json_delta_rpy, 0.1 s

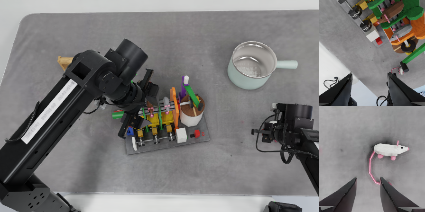R 274 -341 52, 40 -5 -91, -11 -99 1, 27. L 250 42 265, 2 -41 -91, 91 -37 18, 41. Camera -1 2 866, 41 4 -91, 2 -100 -3

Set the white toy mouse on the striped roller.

{"right": {"grip": 0.31}, "left": {"position": {"x": 0.0, "y": 0.2, "z": 4.4}, "rotation": {"roll": -2.3, "pitch": 2.5, "yaw": 1.6}, "grip": 0.47}}
